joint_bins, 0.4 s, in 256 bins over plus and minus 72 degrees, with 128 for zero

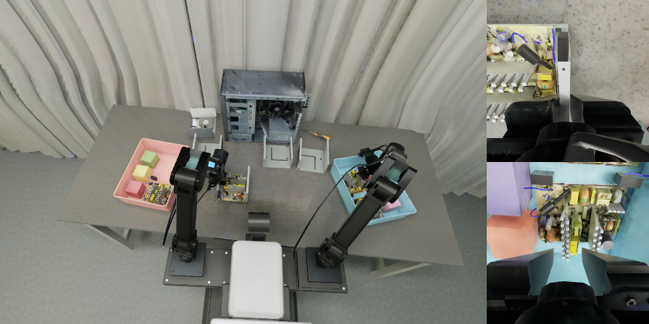R joints -36 130 92 -41 -12 -53, 395 -492 100, 26 8 -96, -31 95 0, 34. L joints -14 118 55 -15 -3 -11, 350 176 57, 21 1 -98, 3 100 2, 2. Camera -188 37 1146, 51 2 -86, 4 -100 0

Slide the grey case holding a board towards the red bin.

128 128 128 128 128 128 104 157 116 108 136 135 156 0
